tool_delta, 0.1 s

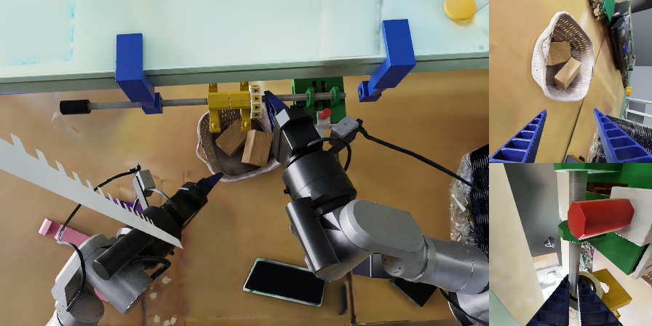R 42 594 265, -27 33 90, 2 94 -34, 12. L -69 763 144, 47 60 65, 48 -79 38, 66. Camera 924, 0 97 24, 100 0 0

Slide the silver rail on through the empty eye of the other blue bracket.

R507498498501500500488 L500500500500500500499
